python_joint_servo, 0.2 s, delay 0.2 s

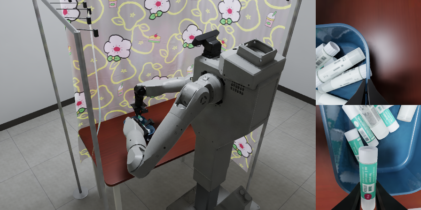R joints -56 -9 76 69 35 23 79, 584 157 94, 0 10 -100, 15 98 10, 18. L joints -5 54 -23 -110 -10 6 62, 399 226 62, 6 -56 -82, -97 15 -17, 3. Camera -775 1082 1307, 64 -52 -56, -63 -77 0
right.servo_j([-0.977, -0.152, 1.331, 1.199, 0.619, 0.397, 1.381])
right.gripper.move(0.018)
left.servo_j([-0.080, 0.944, -0.397, -1.917, -0.169, 0.109, 1.090])
left.gripper.move(0.003)

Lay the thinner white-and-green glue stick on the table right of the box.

right.servo_j([-1.023, -0.275, 1.375, 1.211, 0.614, 0.607, 1.423])
right.gripper.move(0.004)
left.gripper.move(0.000)
